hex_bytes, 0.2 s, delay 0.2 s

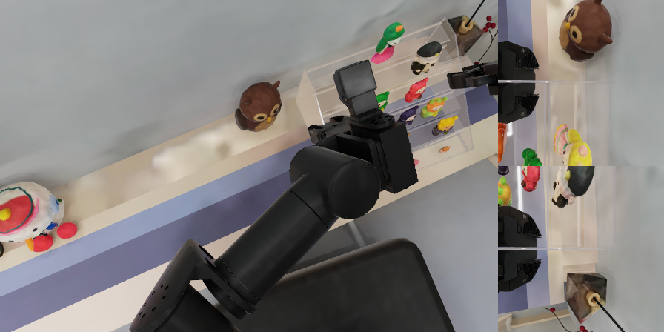R 430 731 363, -15 90 40, 93 0 36, 3. L 148 726 251, -19 87 46, 93 1 37, 3. Camera 847, 0 97 23, 100 0 0

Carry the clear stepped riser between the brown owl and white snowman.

8008047F7800800800FFF7FB7FC7FC800800800FFF
